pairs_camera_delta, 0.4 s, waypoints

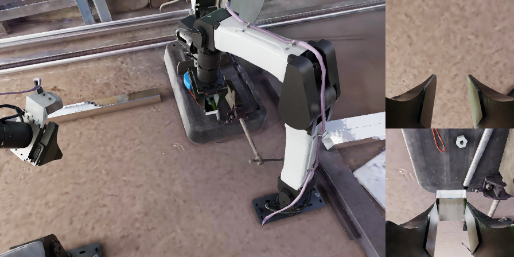R 49 -73 732, 0 46 89, 97 -21 11, 38. L -353 52 621, 33 7 94, 82 47 -32, 44. Camera 717, 0 -54 -84

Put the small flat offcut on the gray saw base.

R: position x=-12 y=+11 z=+39 rotation rx=+0.2 ry=-1.4 rz=-0.3 grip=-38 | L: position x=+0 y=+0 z=+0 rotation rx=+0.1 ry=+0.0 rz=+0.0 grip=-1
